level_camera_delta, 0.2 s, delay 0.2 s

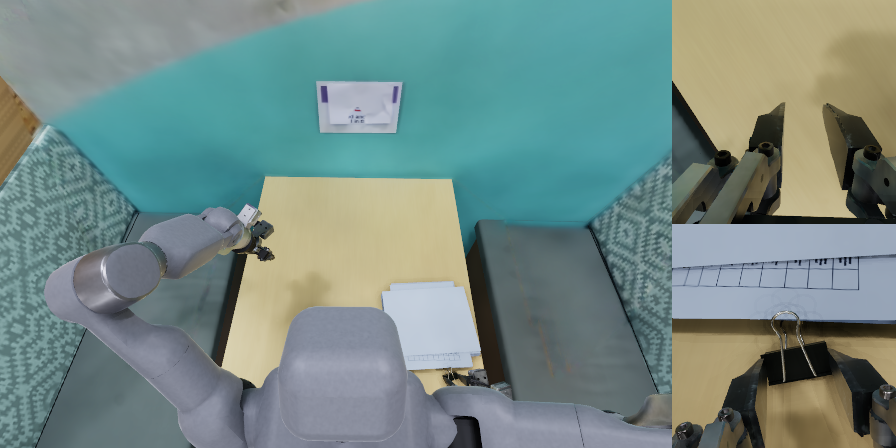R 324 1183 242, -28 76 59, 95 14 28, 41. L -223 1001 562, 22 94 28, 80 -1 -60, 25. Camera 1198, -2 83 56, 100 2 0

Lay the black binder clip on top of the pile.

R501491480500500500489 L500500500500500500501
